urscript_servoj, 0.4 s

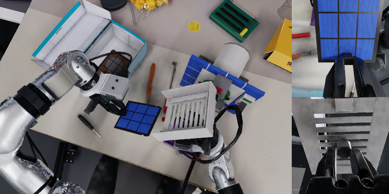R joints -38 -44 46 0 -73 18 -64, 284 -41 229, 14 65 74, -94 -16 32, 18. L joints -137 78 -132 5 -76 11 -83, 249 126 179, -16 -64 -75, -98 4 18, 12. Camera 140 12 807, 25 11 -96, 39 -92 0
servoj([-0.6546, -0.7701, 0.8046, 0.0050, -1.2809, 0.3227, -1.1088]) # right
rq_move(200) # right
servoj([-2.3947, 1.3605, -2.3053, 0.0802, -1.3338, 0.1971, -1.4544]) # left
rq_move(220) # left

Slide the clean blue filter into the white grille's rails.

rq_move(255) # right
servoj([-2.4541, 1.3700, -2.3072, 0.0857, -1.4387, 0.4470, -1.4472]) # left
rq_move(255) # left
